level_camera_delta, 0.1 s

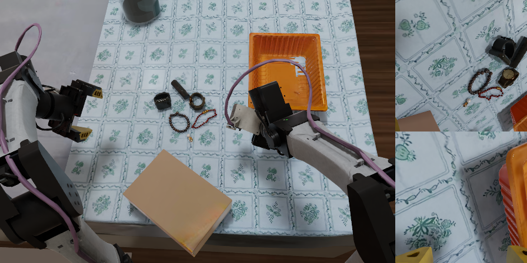R 130 760 406, 2 84 54, 31 -51 80, 47. L -297 683 412, 40 85 34, 36 -49 80, 80. Camera 842, -5 89 46, 100 6 0

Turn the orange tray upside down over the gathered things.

R531472513514486486506 L500500500500500500499
